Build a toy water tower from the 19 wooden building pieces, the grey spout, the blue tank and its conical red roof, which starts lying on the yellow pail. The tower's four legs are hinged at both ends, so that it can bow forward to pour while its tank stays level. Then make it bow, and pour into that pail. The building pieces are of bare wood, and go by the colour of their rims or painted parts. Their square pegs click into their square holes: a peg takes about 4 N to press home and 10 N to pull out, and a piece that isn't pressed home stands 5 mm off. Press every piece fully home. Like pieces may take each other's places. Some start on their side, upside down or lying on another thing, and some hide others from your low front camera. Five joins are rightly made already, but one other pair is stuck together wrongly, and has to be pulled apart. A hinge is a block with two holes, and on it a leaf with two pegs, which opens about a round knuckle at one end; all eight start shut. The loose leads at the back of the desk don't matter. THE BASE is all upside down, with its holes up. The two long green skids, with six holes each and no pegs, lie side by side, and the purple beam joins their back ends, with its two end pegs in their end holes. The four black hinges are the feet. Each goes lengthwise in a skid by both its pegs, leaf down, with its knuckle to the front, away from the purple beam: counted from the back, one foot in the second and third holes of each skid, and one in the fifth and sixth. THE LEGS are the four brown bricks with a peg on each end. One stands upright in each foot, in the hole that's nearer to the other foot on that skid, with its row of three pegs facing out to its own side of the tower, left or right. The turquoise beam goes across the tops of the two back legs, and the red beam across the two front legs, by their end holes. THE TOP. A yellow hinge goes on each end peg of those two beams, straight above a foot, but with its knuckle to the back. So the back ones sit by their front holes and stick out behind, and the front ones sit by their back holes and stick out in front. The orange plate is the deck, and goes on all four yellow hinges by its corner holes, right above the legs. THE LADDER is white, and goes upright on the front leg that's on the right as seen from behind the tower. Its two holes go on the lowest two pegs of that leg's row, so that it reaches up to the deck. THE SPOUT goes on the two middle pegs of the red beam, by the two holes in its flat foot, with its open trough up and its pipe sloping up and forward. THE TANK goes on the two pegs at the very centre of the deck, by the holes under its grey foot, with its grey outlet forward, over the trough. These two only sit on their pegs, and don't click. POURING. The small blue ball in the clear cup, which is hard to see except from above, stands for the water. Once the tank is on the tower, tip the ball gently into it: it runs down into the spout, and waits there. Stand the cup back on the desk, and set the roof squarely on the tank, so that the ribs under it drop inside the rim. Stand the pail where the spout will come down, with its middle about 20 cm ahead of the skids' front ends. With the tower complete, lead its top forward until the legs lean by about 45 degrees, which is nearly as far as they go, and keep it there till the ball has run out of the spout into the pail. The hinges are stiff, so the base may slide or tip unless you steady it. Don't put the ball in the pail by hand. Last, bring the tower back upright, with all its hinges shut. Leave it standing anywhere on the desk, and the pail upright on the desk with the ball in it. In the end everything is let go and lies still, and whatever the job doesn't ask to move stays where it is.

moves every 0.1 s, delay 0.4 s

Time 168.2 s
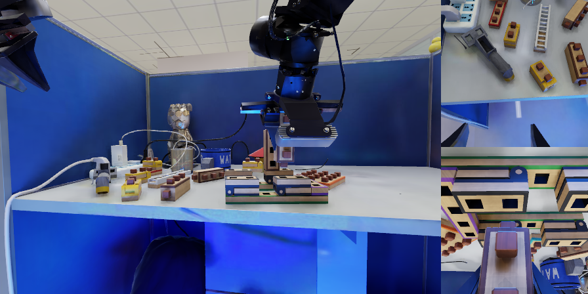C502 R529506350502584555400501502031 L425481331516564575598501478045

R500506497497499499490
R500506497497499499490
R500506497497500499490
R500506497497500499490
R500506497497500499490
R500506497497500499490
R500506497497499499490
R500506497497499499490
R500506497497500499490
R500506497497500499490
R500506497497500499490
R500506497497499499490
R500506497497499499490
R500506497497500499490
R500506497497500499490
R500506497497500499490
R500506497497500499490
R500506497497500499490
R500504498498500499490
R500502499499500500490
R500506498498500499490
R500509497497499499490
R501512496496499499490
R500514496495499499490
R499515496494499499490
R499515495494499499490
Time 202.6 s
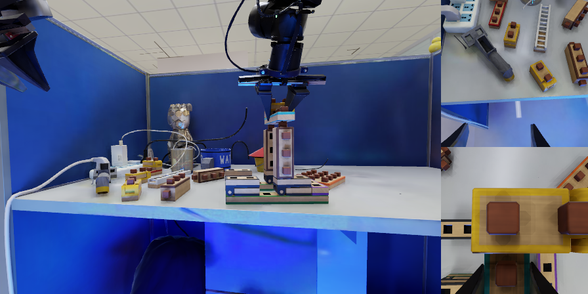C502 R529491363500586551600500499031 L425481331516564575598501478045

R499504499
R500504500
R500504500
R499504499
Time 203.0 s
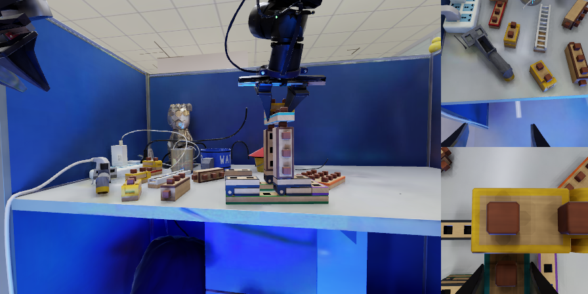C502 R529492363500586552600500499031 L425481331516564575598501478045

R499504499
R499504499
R499504499
R499504499
R499504499
R499504499
R499503499
R500503500
R500503500
R499503499
R499503499
R499503499
R499503499
R499503499
R500502499
R500502500
R500502499
R499502499
R499502499
R500502499
R499502499
R498502498
R497503497
R498504496498500500490
R499504496
R502504496
R502502498
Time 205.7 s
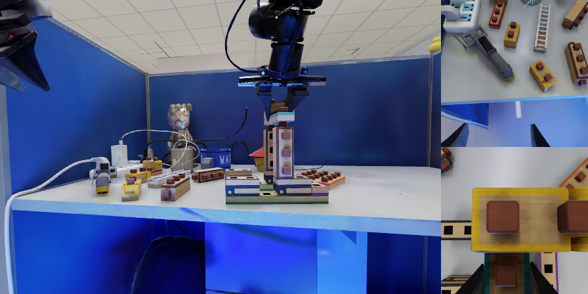C502 R529492363500586552600501499031 L425481331516564575598501478045

R502500500
R500499500
R498499499
R497499498
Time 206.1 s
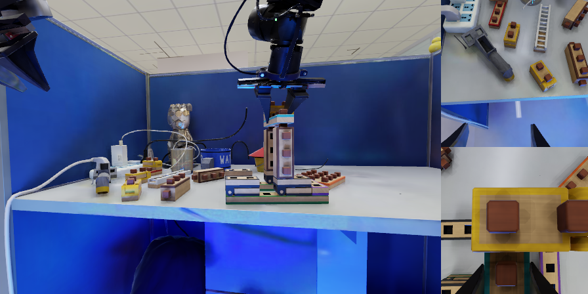C502 R529493363500586551600501499031 L425481331516564575598501478045

R497499497
R499500498499496500490
R500500499499494500490
R500500498499500500490
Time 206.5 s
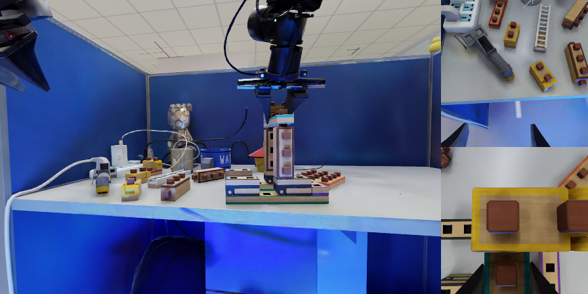C502 R529493363500586551600501499031 L425481331516564575598501478045

R499500498499508500490
R501500498499505500490
R501500499500498500490
R501500499500497500490
hold
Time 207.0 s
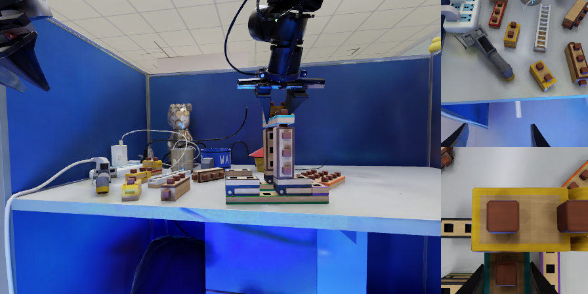C502 R529493363501586551600501497031 L425481331516564575598501478045

hold
hold
R499500499
hold
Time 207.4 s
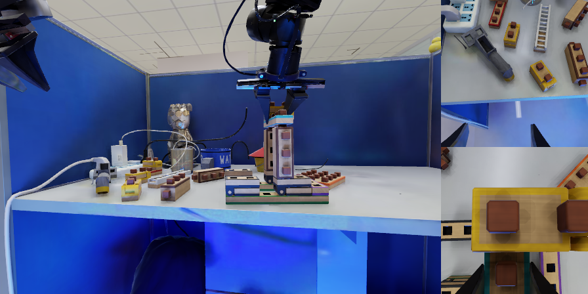C502 R529493363501586551600500497031 L425481331516564575598501478045

hold
hold
hold
R500501499
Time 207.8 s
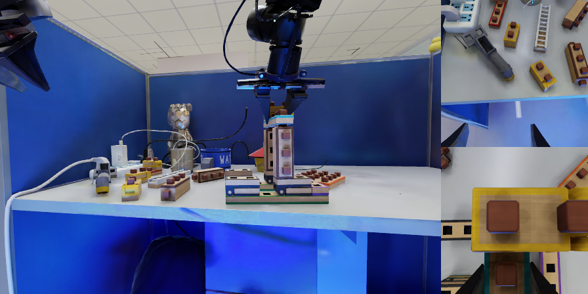C502 R529493363501586551600500498031 L425481331516564575598501478045

R501501498500499500490
R502505496499499499490
R502509494497499498490
R503514492495500498490
R504518490493500497490
R505519489493500497490
R505520489492500497490
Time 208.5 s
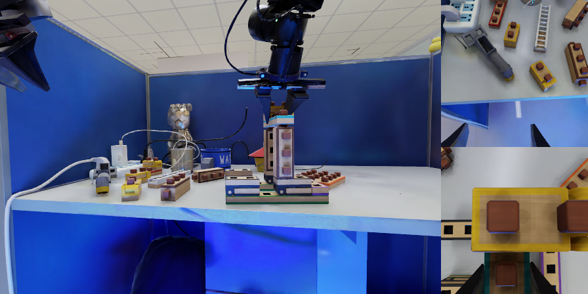C502 R529493363499586552600501499031 L425481331516564575598501478045

R506524486490500496490
R508527483489499495490
R508529480487499494490
R509533477485499494490
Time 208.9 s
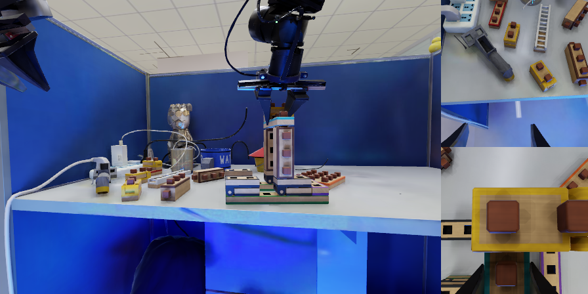C502 R529494363500585552600501499031 L425481331516564575598501478045

R509532477485500494490
R509531478486500494490
R506522484490500496490
R504513491494500498490
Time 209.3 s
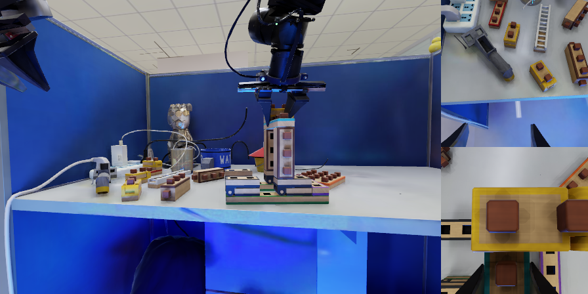C502 R529495363500585552600500500031 L425481331516564575598501478045

R502507495497500499490
R500500499500500500490
R500502498
R501503498
R501503498
R501503498
R501503498
R501503498
R501503498
R501503498
R501503498
R501503498
R501503498499500500515
R501503498499500500515
R500501499499500500510
R500495504
R499495505
R499494505
R499494505
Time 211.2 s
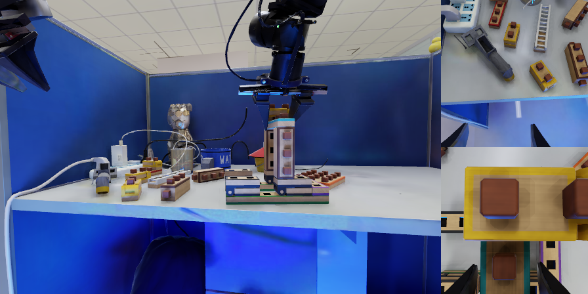C502 R529497361500587549600500500044 L425481331516564575598501478045

R499494505
R499494505
R499494505
R500495504
R500496503
R500497503
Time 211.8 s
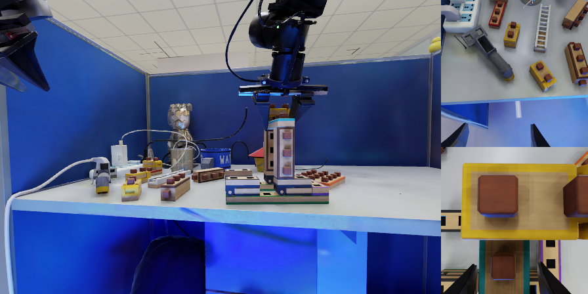C502 R529497361500587549600500500045 L425481331516564575598501478045

R500497503
R500497502
R500498502
R501498502
R501498502
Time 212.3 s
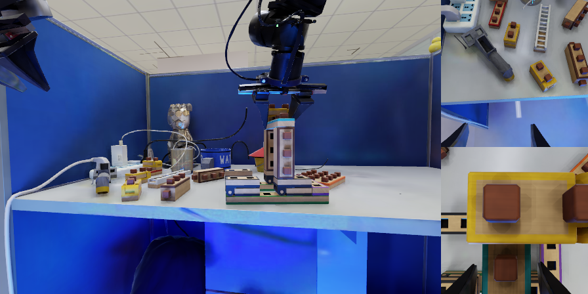C502 R529496361499587550600501500045 L425481331516564575598501478045

R501499502
R501499502
R500498502
R500498502
R501499502
R501499502
hold
R500499501
R500499501
R501499502
R501499502
R501499502
R501499501
R500493498 L503488507495502500500
R500487494 L506476515491503501500
R502486493 L508476515492503501500
R502481491 L510491518490503502500
R501477487 L511500526488502502500
R501474486 L511504530488502502500
R511473487501501500500 L512507530490502502505
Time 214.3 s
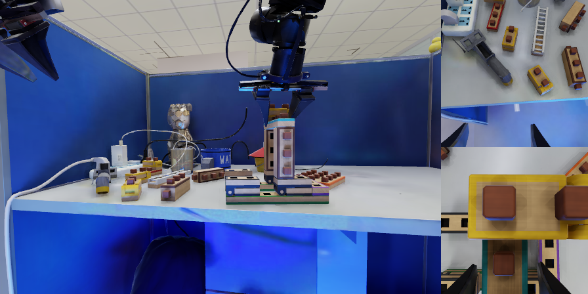C502 R529494361499587550600501500045 L427474335518569570597499476045

R519474487502500501500 L514511529491502503505
R521473487502498502500 L514513528491502503500
R526479488503496502500 L514515526491502503500
R530487486504495502500 L514518525492502503500
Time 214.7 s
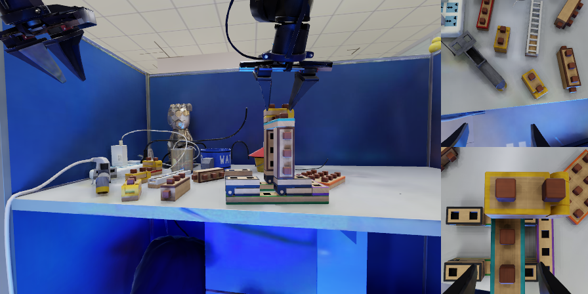C502 R530485356499586551600501500045 L432474347519579558596498472047

R531489486505495503500 L514520524492502503500
R529491486507494503500 L515521522492502503500
R529494485509493502500 L515523521493502503500
R528495484509493501500 L515524519493501503500
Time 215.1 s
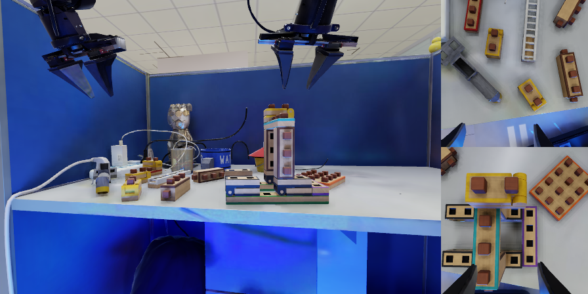C502 R540476351495584554600504502045 L438480359518586548595498469049

R525498482511493500500 L514525518493501504500
R523503480512492498500 L515527516494502504500
R521504479513492498500 L514528515494502503500
R515509478511493497500 L514528514494501503500
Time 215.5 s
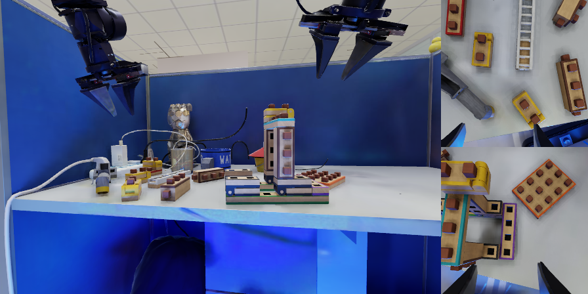C502 R552474345490579560600507507045 L444488367516590540594498466049

R509514477509494497500 L513528513495501503500
R507516478507495497500 L512527510495501503500
R504510487506496498500 L507518507497501502500
R499502496504497499500 L505514505
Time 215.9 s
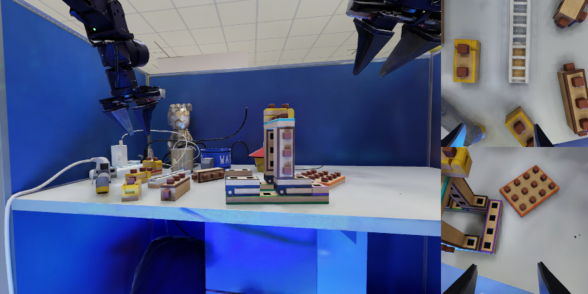C502 R563476335487570571599503515045 L451501375514594531593499463049

R498499502 L504513505499500502500
R498498502 L505514505
R498499502 L504512503
R498499502 L503508503499500501500
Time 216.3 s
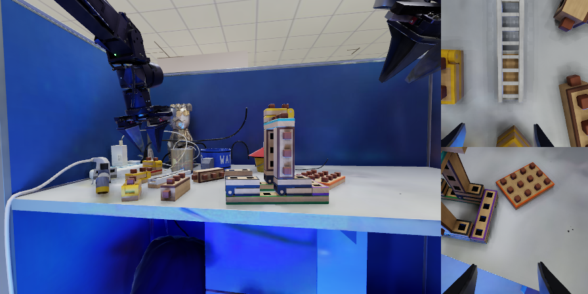C502 R565480328487565575598500518045 L454509378512596527592499462049

R499499502 L502507503
R499499502 L501507502
R499499502 L501506501
R498499502 L502505502
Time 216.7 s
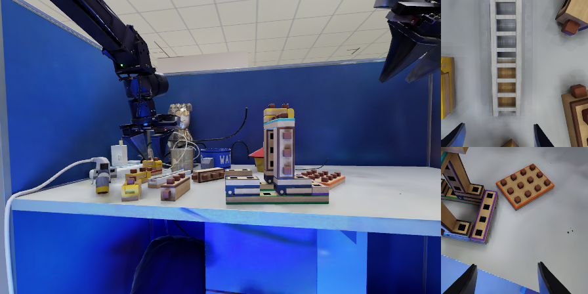C502 R565480328487565575598499518045 L456514380511596525592500461049

R498499502 L502505502499500501500
R499499502 L501504500
R499499502 L499501499
R498499502 L499499498
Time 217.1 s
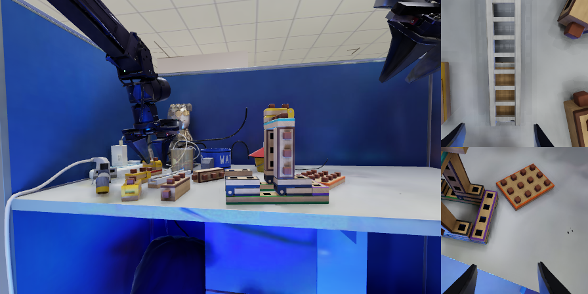C502 R565480328487565575598499518045 L457517381511596525592500461049

R498499502 L499499498
R498499502 L498500497
R498499501 L499500497
L499500498
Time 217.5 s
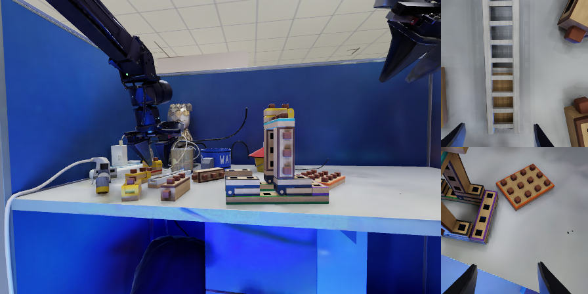C502 R565480328487565575598499518045 L457518381511596524592500461049

L498500498
L498500498
L498500498
L498500498
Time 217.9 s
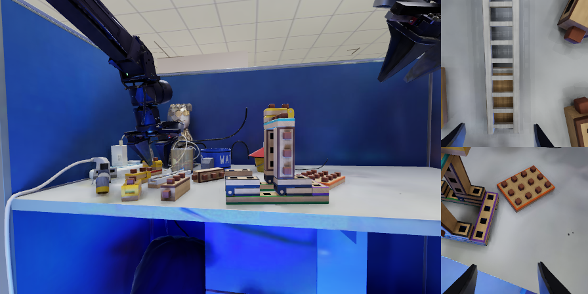C502 R565480329486564575598499519045 L457518381510596524592500461049

L498500498
L499500498
L499500498
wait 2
L501511502
L502523505
L503528506
L503526506
L503517507
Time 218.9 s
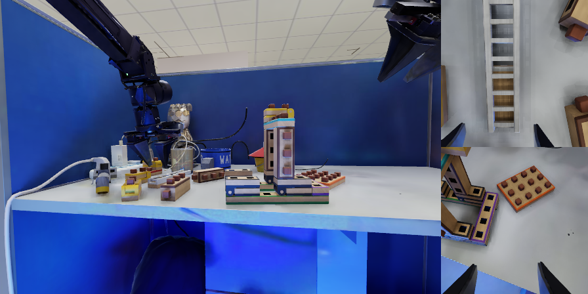C502 R565480329486564575598499519045 L457519381510597524592500461049

L503514506
L502508503
L501503502
L501500501501500500467
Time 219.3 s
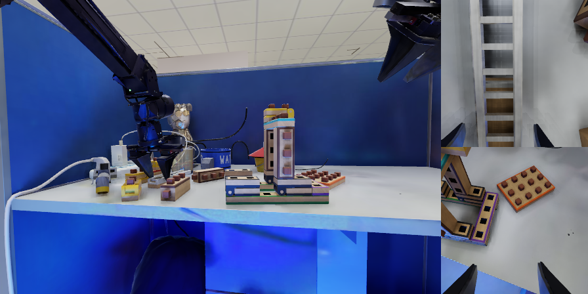C502 R565480329486564575598499519045 L458528383510597523592500461049

L501500500500500500467
L501500500500500500480
L500500500500500500487
L500500500500500500487
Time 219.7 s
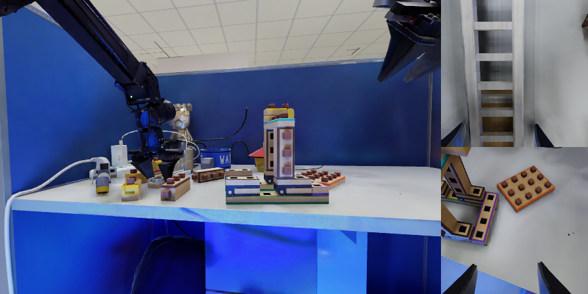C502 R565480329486564575598499519045 L458531384510597523592500461043

L500500500500500500487
L500492500
L500483500
L500478500
L500475499
L500481499
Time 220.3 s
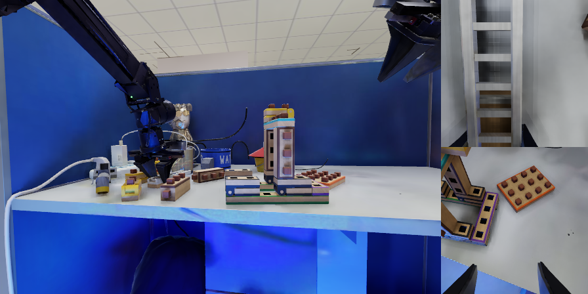C502 R565480329486564575598499519045 L458531384510597523592500461031

L500490499
L501495499
L501496500
L501496500
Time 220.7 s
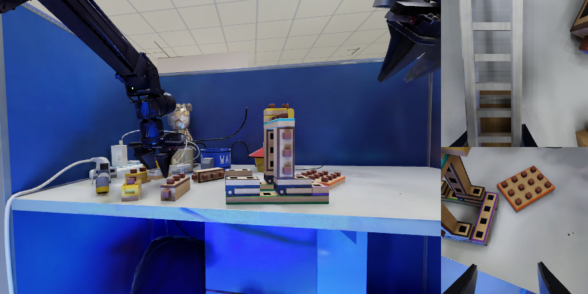C502 R565480329486564575598499519045 L458525384509597523592500461031

L500496500
L501496500
L501496500
L500496500
L500496500
L500496500
L500496500
L500496500
L500496501
L500496501
L500497500
L500498500
L500498500
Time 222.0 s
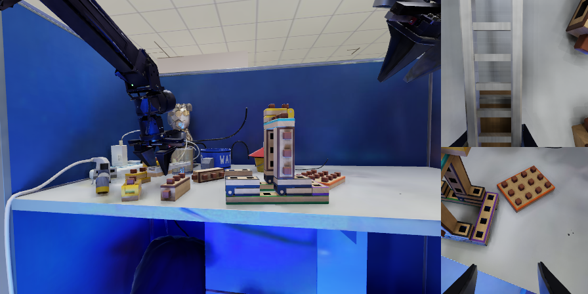C502 R565480329486564575598499519045 L458524384510597523592500461031

L500498500
L500498500
L500498501
L500498501
L500498500
L501498500
L500498501
L507483492501498500490
L513468483501495500490
L519468474501493499490
L520478470500492499490
L514490474498492500490
L513494474499491501490
L512496473500491501490
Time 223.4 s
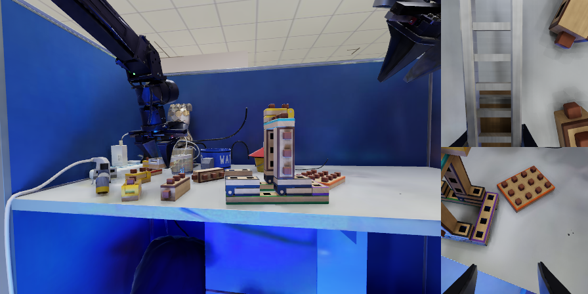C502 R565480329486564575598499519045 L463514379509596525594500465031

L513497475501492500490
L509498486501494499490
L505503492501495500490
L503507492501496500490
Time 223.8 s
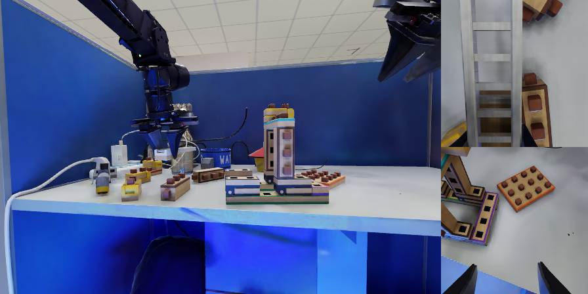C502 R565480329486564575598499519045 L469512367505597524597501474031

L503509492501496500490
L504506494501497500490
L503504497
L502504497502498500490
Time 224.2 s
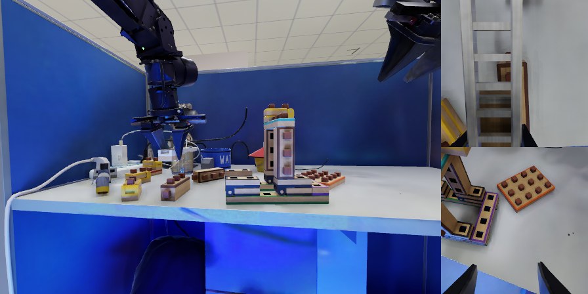C502 R565480329486564575598499519045 L471512362504597524598501479031

L502504497
L503504497501498500490
L502504498
L501502499
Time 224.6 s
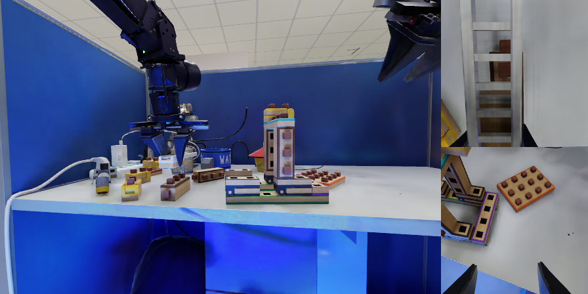C502 R565480329486564575598499519045 L473515359503597525598501482031

hold
hold
hold
L500502501502499500490
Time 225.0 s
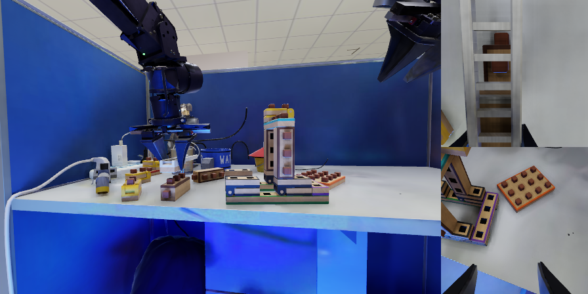C502 R565480329486564575598499519045 L473517358503597525599501483031

L500505501
L500507501502499500490
L500507502
L500504502
hold
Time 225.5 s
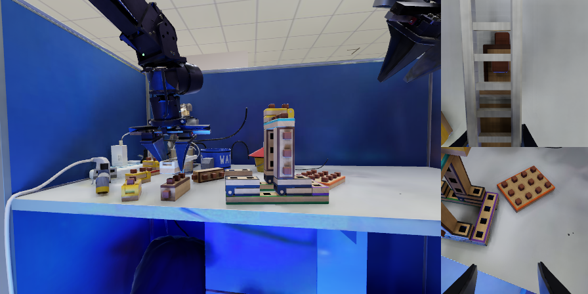C502 R565480329486564575598499519045 L473517358503597526599501484031

hold
hold
hold
L499503499
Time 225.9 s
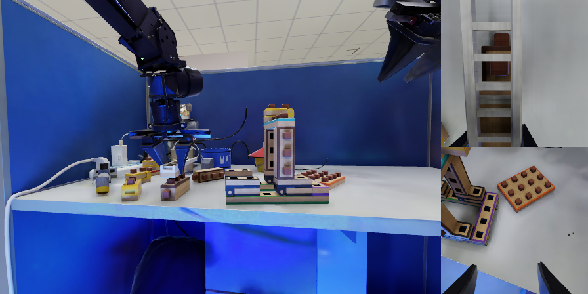C502 R565480329486564575598499519045 L474519358503596528599501485031

L499504499499500499490
L500503499
hold
L501501500
L501502500
L501503499
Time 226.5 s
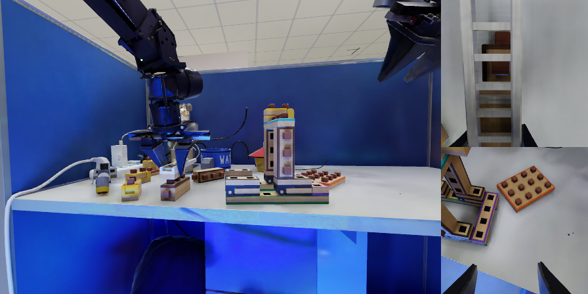C502 R565480329486564575598499519045 L473520358503596527599501485031

L501503499
L501504499
L501504499
L500504500
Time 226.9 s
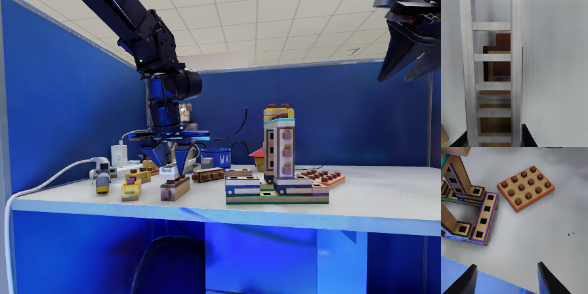C502 R565480329486564575598499519045 L473520358503596528599501485031

L500503499
L500502499
hold
hold
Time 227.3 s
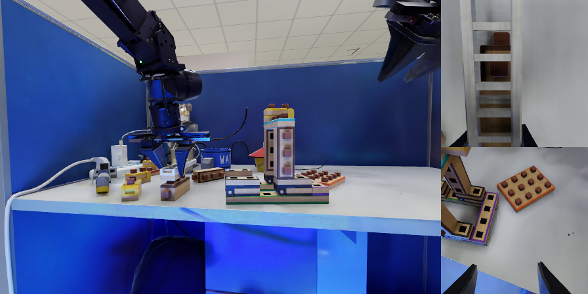C502 R565480329486564575598499519045 L473521358504596528599500485031

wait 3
L500502500
L500503500
L499506498498500501490
L498508496497500502490
L497510493496500502490
L496513491495500502490
